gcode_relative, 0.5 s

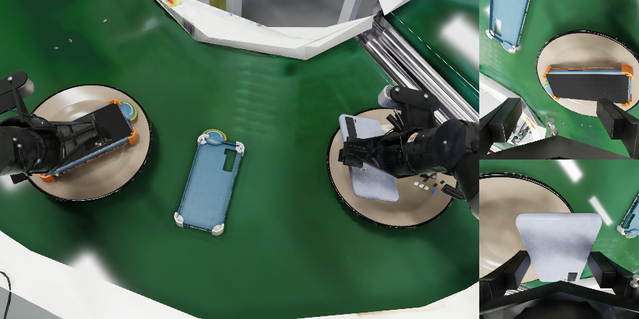R 377 -172 125, 26 28 -93, -10 96 26, 75. L 301 271 186, 49 -17 -85, -34 87 -37, 83. Camera 11 8 871, 41 3 -91, 14 -99 3

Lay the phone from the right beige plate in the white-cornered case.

T1 G91 G1 X-13.5 Y51.2 Z17.3 A8.7 B14.5 C-11.2 S63.2
T2 G91 G1 X0.9 Y-29.6 Z-2.9 A-14.8 B10.6 C7.7 S83.8
